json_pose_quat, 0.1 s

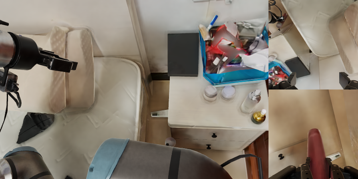R 377 14 362, 31 10 -94, -7 99 8, 35. L 376 304 910, 49 -2 -87, 1 100 -2, 87. Camera 218 -119 1356, 32 38 -87, 50 -85 -19
{"right": {"position": [0.377, 0.014, 0.362], "rotation": [0.161, -0.030, 0.986, 0.044], "gripper": 0.035}, "left": {"position": [0.376, 0.304, 0.910], "rotation": [0.255, 0.000, 0.967, -0.011], "gripper": 0.087}}

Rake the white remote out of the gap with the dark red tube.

{"right": {"position": [0.336, 0.011, 0.287], "rotation": [0.157, -0.165, 0.973, 0.030], "gripper": 0.000}}
